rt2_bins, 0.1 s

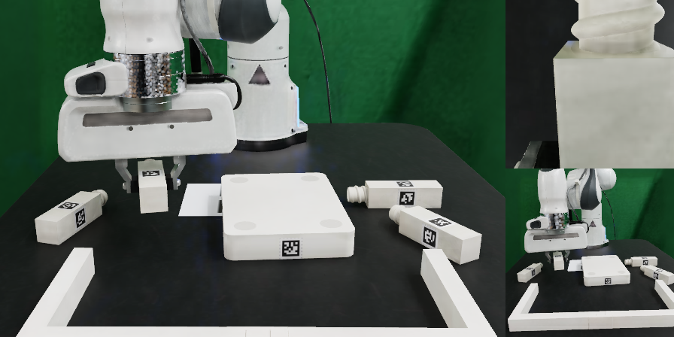R 417 -158 72, 1 0 -100, -13 99 0, 30. Camera 1109 -85 315, -95 6 -31, 7 100 0

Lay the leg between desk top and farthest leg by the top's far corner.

0 139 126 122 128 128 111 255
